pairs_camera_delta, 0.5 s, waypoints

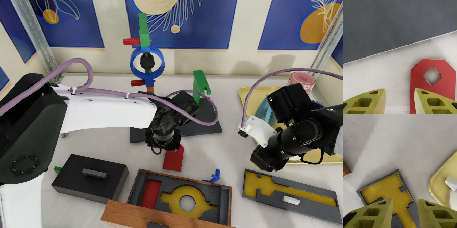R 237 112 573, -9 39 92, 67 -66 35, 24. L -27 93 690, -3 35 94, 99 17 -3, 27. Camera 606, -1 -70 -71

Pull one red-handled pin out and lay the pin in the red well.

R: position x=-67 y=-67 z=-3 rotation rx=+10.9 ry=-4.3 rz=+16.6 grip=+1 | L: position x=-10 y=-54 z=-27 rotation rx=+22.5 ry=+0.5 rz=-5.3 grip=-2
